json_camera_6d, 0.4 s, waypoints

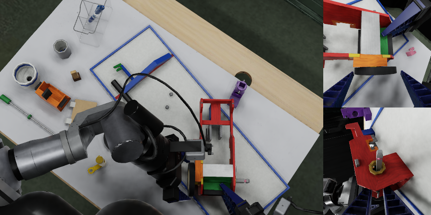R 150 198 1118, -49 -72 49, -1 56 83, 23. L 63 175 1121, 57 46 69, -2 84 -54, 98. Camera 1197, 0 -24 -97
{"right": {"position": [0.150, 0.198, 1.118], "rotation": [0.872, -0.400, 0.281, -0.009, 0.561, 0.828], "gripper": 0.023}, "left": {"position": [0.063, 0.175, 1.121], "rotation": [0.823, -0.297, -0.484, -0.017, 0.839, -0.544], "gripper": 0.098}}

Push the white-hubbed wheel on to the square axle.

{"right": {"position": [0.150, 0.199, 1.119], "rotation": [0.873, -0.400, 0.280, -0.007, 0.562, 0.827], "gripper": 0.023}, "left": {"position": [0.020, 0.141, 1.093], "rotation": [0.840, -0.291, -0.457, 0.026, 0.864, -0.503], "gripper": 0.058}}
